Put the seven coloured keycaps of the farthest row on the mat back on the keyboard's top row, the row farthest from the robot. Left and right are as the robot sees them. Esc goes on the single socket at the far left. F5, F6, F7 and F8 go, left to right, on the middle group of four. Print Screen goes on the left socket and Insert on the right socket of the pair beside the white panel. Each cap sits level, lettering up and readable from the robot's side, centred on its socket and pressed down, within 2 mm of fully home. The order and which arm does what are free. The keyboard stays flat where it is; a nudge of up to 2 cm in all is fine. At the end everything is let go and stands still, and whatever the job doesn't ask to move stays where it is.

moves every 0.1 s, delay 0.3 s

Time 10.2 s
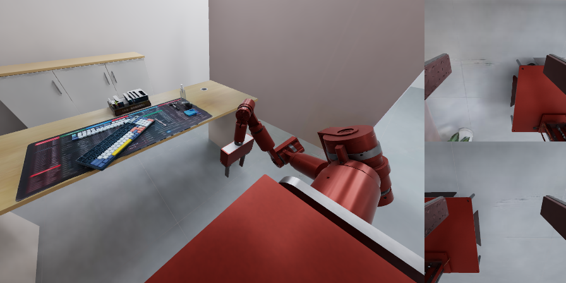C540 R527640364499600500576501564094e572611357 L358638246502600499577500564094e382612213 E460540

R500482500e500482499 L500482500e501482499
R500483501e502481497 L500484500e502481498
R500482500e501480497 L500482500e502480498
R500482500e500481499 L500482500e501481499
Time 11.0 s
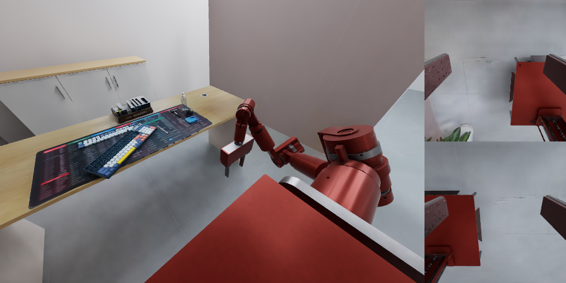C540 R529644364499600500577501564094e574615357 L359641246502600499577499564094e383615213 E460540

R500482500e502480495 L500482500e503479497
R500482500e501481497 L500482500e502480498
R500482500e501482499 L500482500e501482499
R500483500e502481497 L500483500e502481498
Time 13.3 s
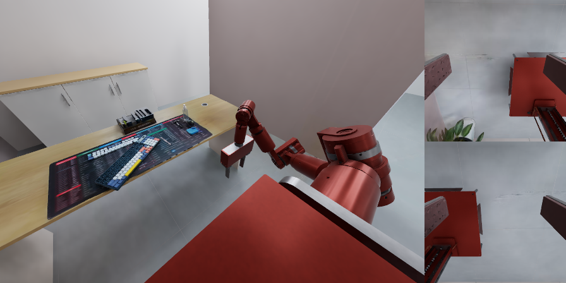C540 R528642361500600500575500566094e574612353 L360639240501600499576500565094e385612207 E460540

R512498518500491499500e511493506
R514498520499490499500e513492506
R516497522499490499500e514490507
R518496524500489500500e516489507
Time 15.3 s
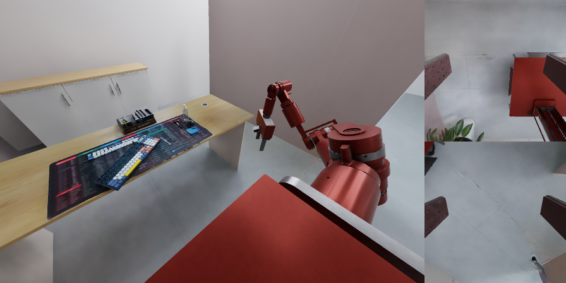C540 R569634404501600499502501600094e604593361 L360639240501600499576500565094e385612207 E460540

R502498501e502499499
hold
hold
hold
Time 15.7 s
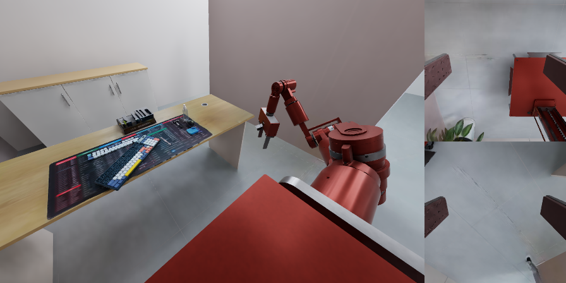C540 R572633406501600499497501600094e605591361 L360639240501600499576500565094e385612207 E460540

hold
B505502505
B510503511
B514505515
B517506517
B517506518
B517506518
B517506518
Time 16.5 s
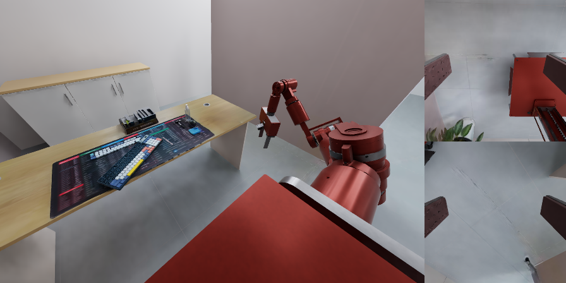C540 R573632412501600500499500600094e606590366 L359638247501600499576500565094e384612214 E460540

B517507518
B517507518
B517507518
B517507518
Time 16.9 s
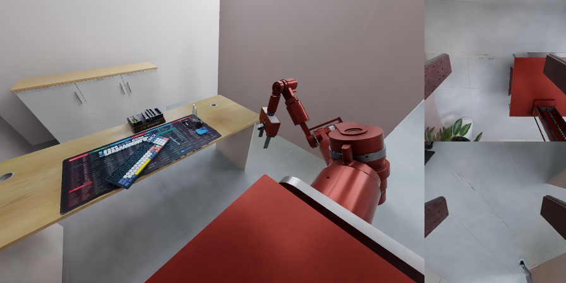C540 R576634409501600500499500600094e608591363 L361640245501600499576500565094e386613211 E460540

B517506518
B517506517
B517506518
B517507518
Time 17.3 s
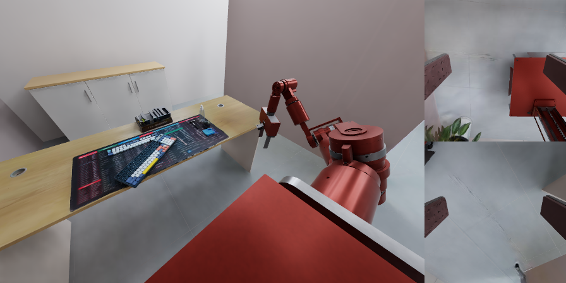C540 R572634405501600500498500600094e605592360 L359640239501600499576500565094e384614206 E460540

B517507518
B517507518
B517506518
B517506518
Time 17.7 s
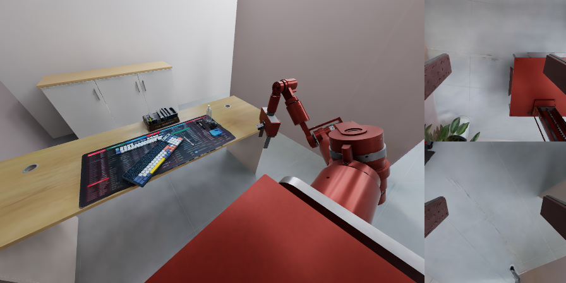C541 R570637408501600500498500600094e603595363 L358643241501600499576500565094e383616208 E460540

B517506518
B517506518
B517507517
B517507518
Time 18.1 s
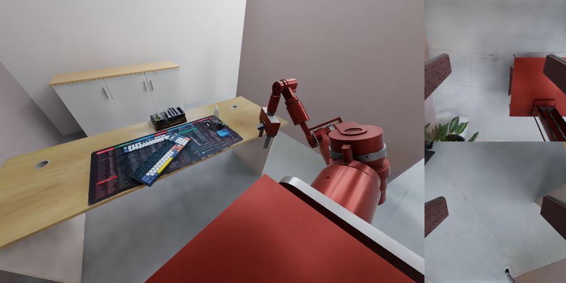C540 R570636410501600500497500600094e603594365 L358642242501600499575500566094e383615209 E460540

B517507518
B517506518
B517506518
B517506518
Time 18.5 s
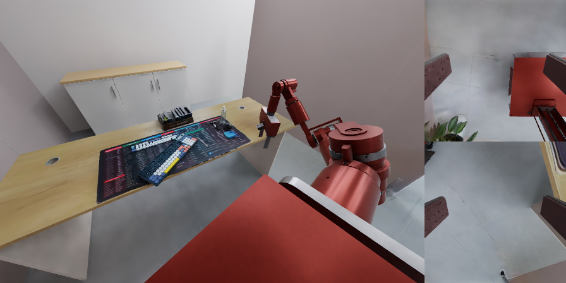C540 R569635411501600500496500600094e603592366 L358641242501600499575500566094e384614209 E460540

B517506517
B517507518
B517507518
B517507518
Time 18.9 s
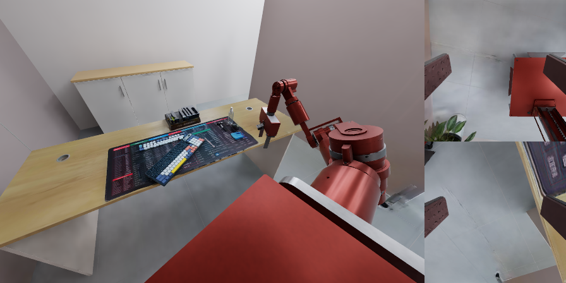C539 R572634409501600500498500600094e605592363 L358640244501600499576500565094e383614210 E460540

B517506518
B517506518
B517506518
B517506517
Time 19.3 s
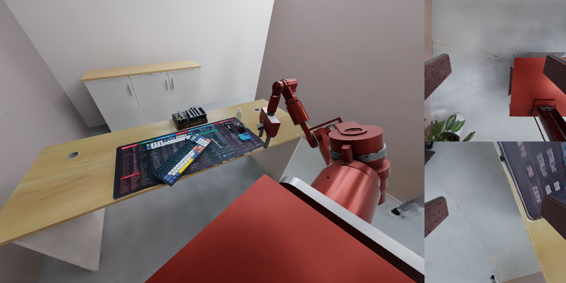C540 R573633414501600500498500600094e606591368 L359639248501600499576500565094e384613215 E460540

B517506517
B517506518
B517507518
B517507518
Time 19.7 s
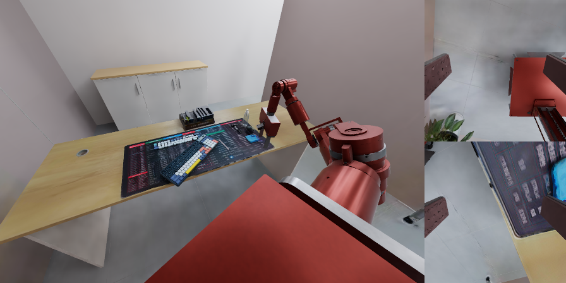C540 R570635410501600500498500600094e603592365 L356641244501600499576500565094e381614211 E460540

B517507518
B517506518
B517506518
B517506518
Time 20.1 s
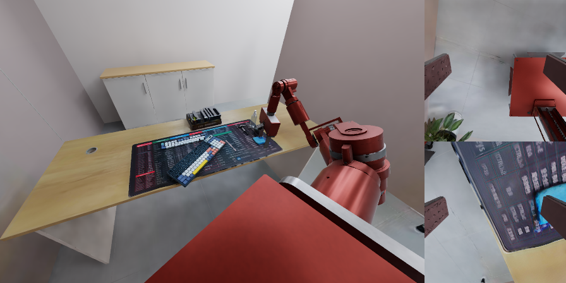C541 R570636409501600500498500600094e603594364 L357643244501600499576500565094e382616210 E460540

B517506518
B518506518
B518506518
B518506518
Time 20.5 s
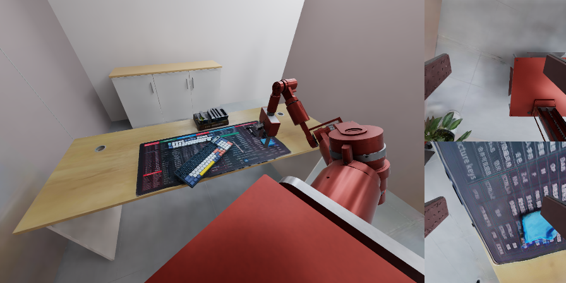C540 R573633412501600500498500600094e606591367 L359640246501600499576500565094e385613213 E460540

B517507518
B517507517
B517507517
B517506518
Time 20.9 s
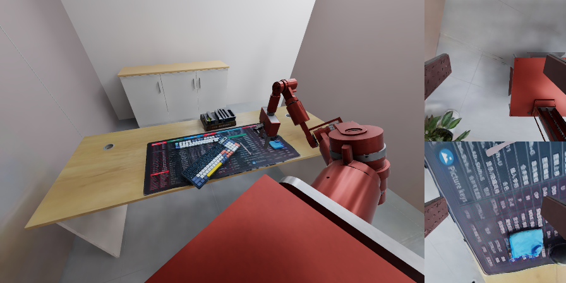C540 R572635409501600500498500600094e604593363 L358641243501600499576500565094e383614210 E460540

B517506518
B517506518
B517506518
B518506518
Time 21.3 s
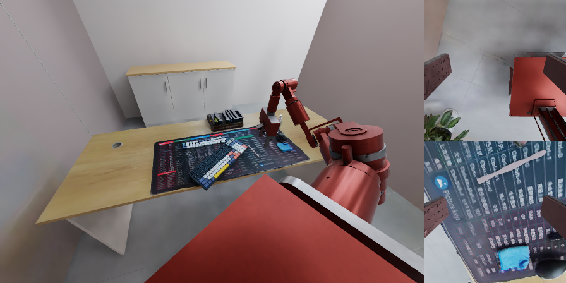C540 R572633412501600500498500600094e605591367 L359640245501600499576500565094e384613212 E460540

B518506518
B518506518
B517506518
B517506518
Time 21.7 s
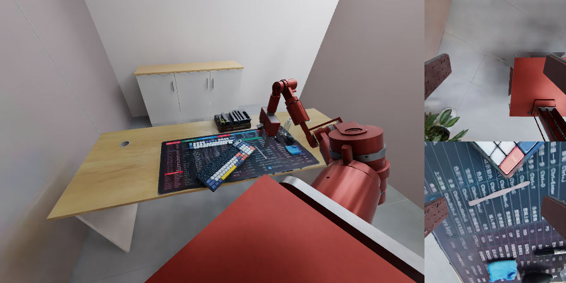C540 R571634411501600500497500600094e605591366 L359640244501600499575500566094e384613210 E460540

B517506518
B517506518
B517507517
B517507517
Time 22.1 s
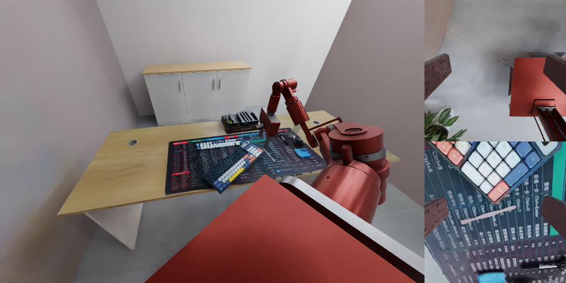C539 R571632412501600500499500600094e604590367 L357638247501600499576500565094e381612214 E460540

B517506518
B518506518
B518506518
B518506518
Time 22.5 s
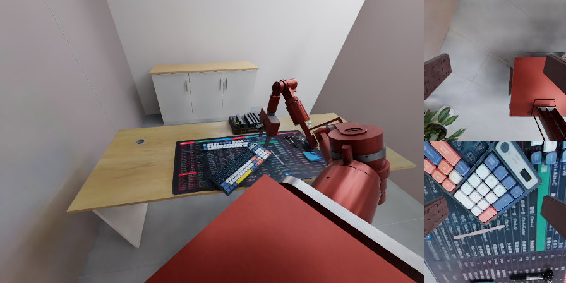C540 R574634412501600500498500600094e607592366 L360640246501600499576500565094e385614213 E460540

B517506518
B517506518
B517506518
B517506518
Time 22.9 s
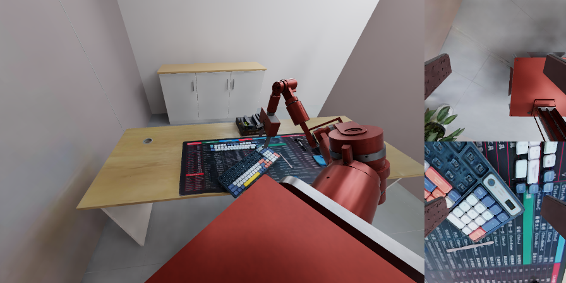C540 R567640407501600500498500600094e600597361 L354646241501600499576500565094e379619208 E460540

B518506518
B518506518
B518506518
B518506518
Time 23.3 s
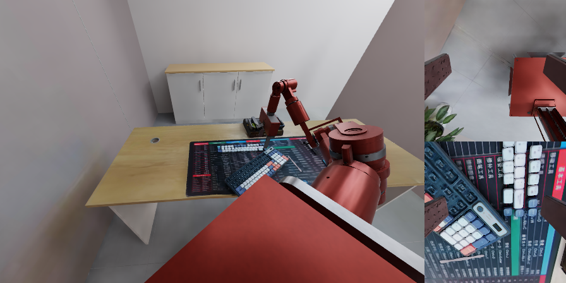C540 R570635409501600500498500600094e603593364 L356641244501600499576500565094e381615211 E460540

B517506518
B517506517
B512505512
B508503507
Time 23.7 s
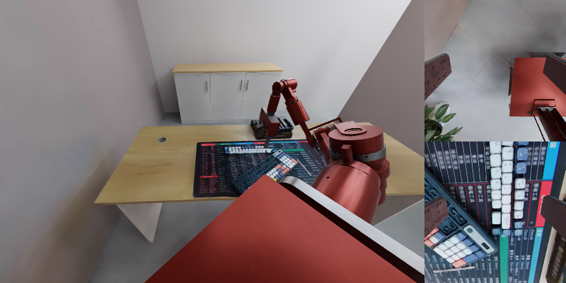C540 R574636411501600500499500600094e607594365 L359643246501600499576500565094e384616213 E460540

hold
hold
hold
hold
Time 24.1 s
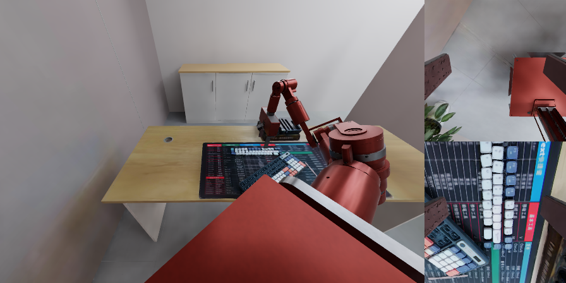C540 R572633411501600500497500600094e605591365 L359640243501600499576500565094e384613210 E460540

hold
R509500503501500501460
R519500505501500501460
R536504509500500500460
R549507512500500500467
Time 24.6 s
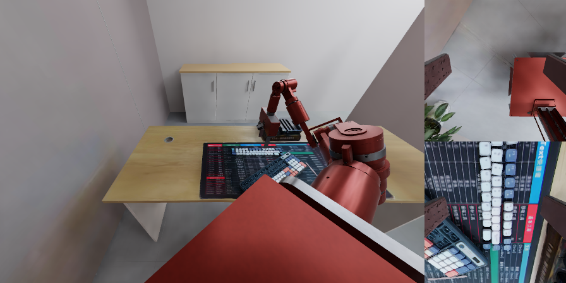C540 R572633411500600500497500600086e606591365 L359640244501600499576500565094e384613210 E460540

R554515513500501500481
R553522513500501500494
R539526509
R526528506
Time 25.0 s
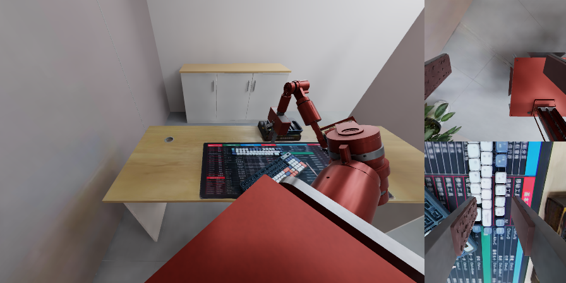C540 R588636415499600500496500600032e614588361 L359640244501600499576500565094e384613210 E460540

R513521503
R503514500
R500507500
hold
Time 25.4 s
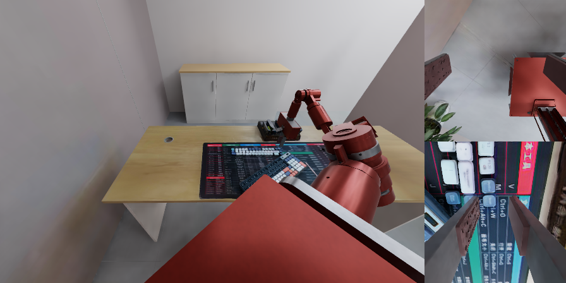C540 R604647419499600501498499600028e621587357 L359640244501600499576500565094e384613210 E460540

hold
hold
hold
R500500502
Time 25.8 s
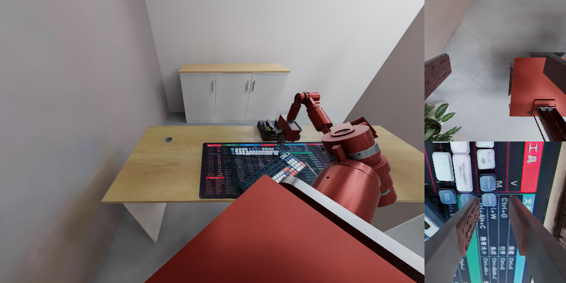C540 R604649420500600501498499600028e621588356 L359640244501600499576500565094e384613210 E460540

R499500502
R499500502
R500501502
R500501502
R499500502
R499500502
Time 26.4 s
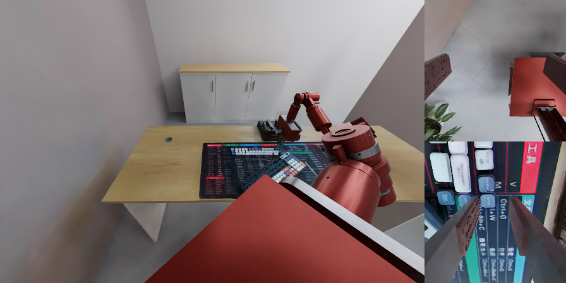C540 R604650420499600500498500600028e621588357 L359640244501600499576500565094e384613210 E460540

R499501502
R499501502
R500501502
hold
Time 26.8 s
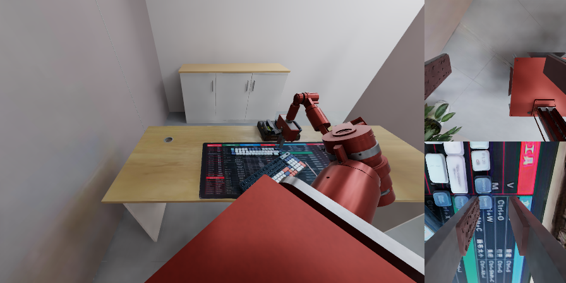C540 R604650421499600500498500600028e620588357 L359640244501600499576500565094e384613210 E460540

R500501500
R500502500
R500502500
R500502500
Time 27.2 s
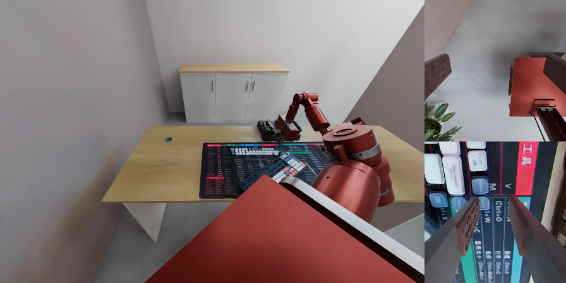C540 R604651422499600500498500600028e619589358 L359640244501600499576500565094e384613210 E460540

hold
R500501500
R500502500
hold
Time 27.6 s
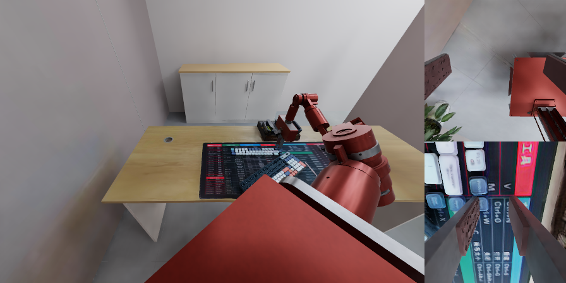C540 R604652422499600501498499600028e619589358 L359640244501600499576500565094e384613210 E460540

R500502500
R500502500
R500502500
R500500500
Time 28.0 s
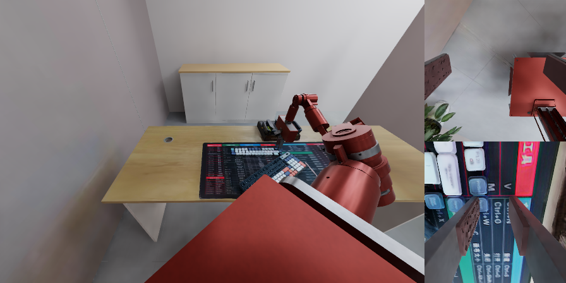C540 R604653422500600501498499600028e619589358 L359640244501600499576500565094e384613210 E460540

R500500500
R500500500
R500498500
R500498500
hold
R501500502
R501501505
R501500507
R501499508
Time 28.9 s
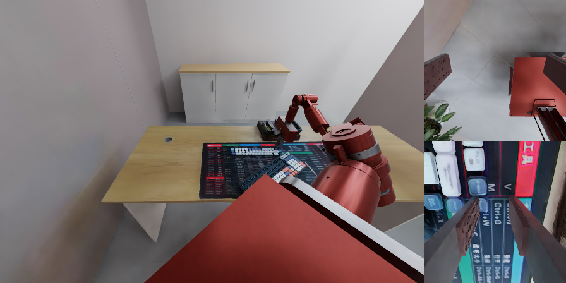C540 R604653422499600501498499600028e619589358 L359640244501600499576500565094e384613210 E460540

R500496505
R500493501
R500495494
R500498488
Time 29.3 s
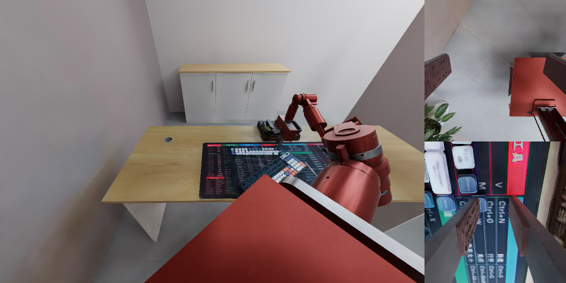C540 R604653424499600501498499600028e617589359 L359640244501600499576500565094e384613210 E460540

R501501490
R501503494
R501505498
R501507500
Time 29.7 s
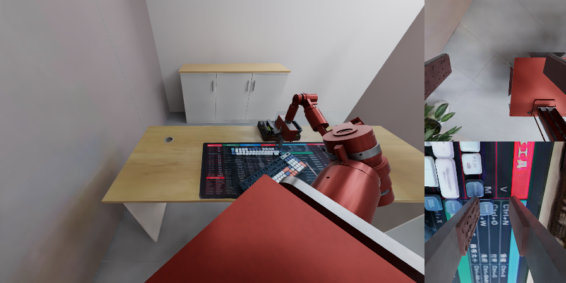C540 R603652422499600501497499600028e619589358 L359640244501600499576500565094e384613210 E460540

R499505500
R499503500
R500501500500500500472
R500500500500500500472
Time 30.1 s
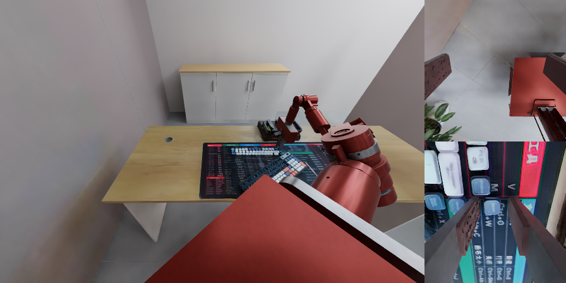C540 R604654421500600501497499600028e620589357 L359640244501600499576500565094e384613210 E460540

R500499500500500500486
R500499500500500500486
R500500500500500500486
hold
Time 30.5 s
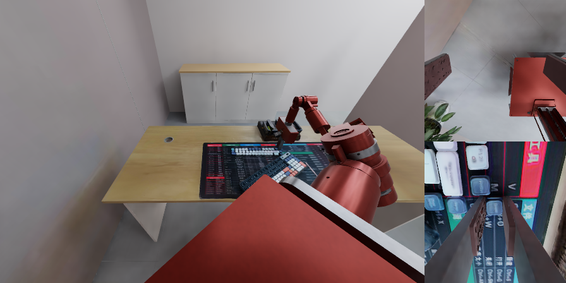C540 R604654421500600501497499600015e620589357 L359640244501600499576500565094e384613210 E460540

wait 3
R501494500
R502489500
R499481494501497499490
R496474489501493499490
R493474478502487500490
R490477468503482501490
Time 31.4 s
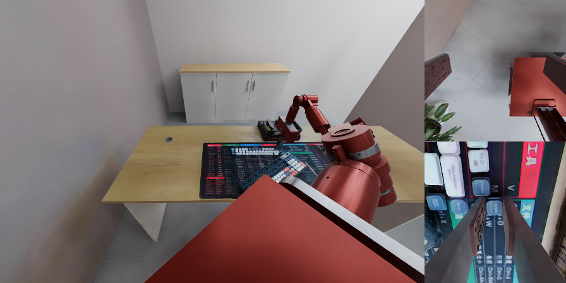C540 R603652420499600501496499600015e621588356 L359640244501600499576500565094e384613210 E460540

R489489461503479501490
R488498458504477500490
R490501459503478500490
R492501462502480501490
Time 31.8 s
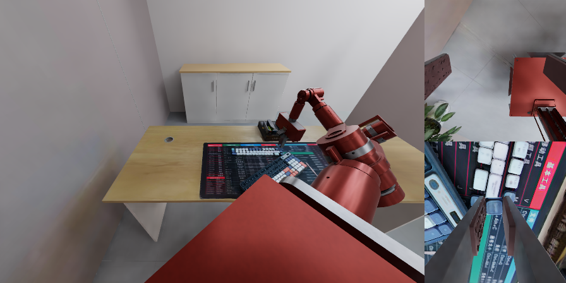C540 R599642409498600504474495596015e631581350 L359640244501600499576500565094e384613210 E460540

R496503474502486500490
R498504483501491500490
R499505492501496500490
R500506498
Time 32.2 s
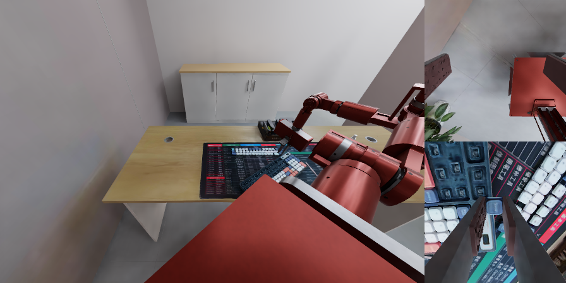C540 R594641393494599508446490583015e644554339 L359640244501600499576500565094e384613210 E460540

R499504501
hold
hold
hold
